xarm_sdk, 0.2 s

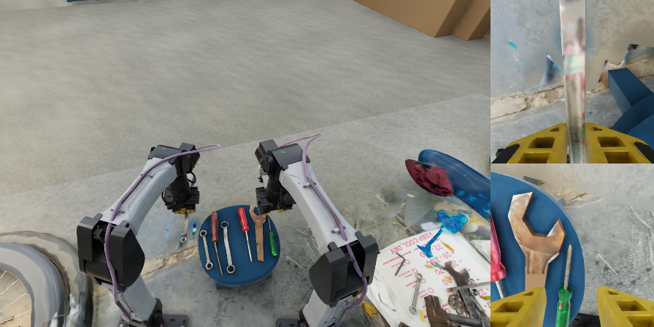R 282 -111 215, 4 3 -100, 23 -97 -2, 36. L 296 161 170, -3 1 -100, 14 -99 -1, 11. Camera -88 -35 837, 67 1 -75, 3 -100 1
right.set_servo_cartesian([281.6, -110.8, 214.6, -179.1, -2.7, 13.0])
right.set_gripper_position(320)
left.set_servo_cartesian([296.1, 161.0, 170.0, -179.5, 1.8, 8.1])
left.set_gripper_position(98)

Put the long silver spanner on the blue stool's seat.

right.set_servo_cartesian([283.0, -149.7, 212.7, -179.9, -2.1, 14.6])
right.set_gripper_position(386)
left.set_servo_cartesian([272.9, 127.6, 199.4, -180.1, 0.4, 11.1])
left.set_gripper_position(0)
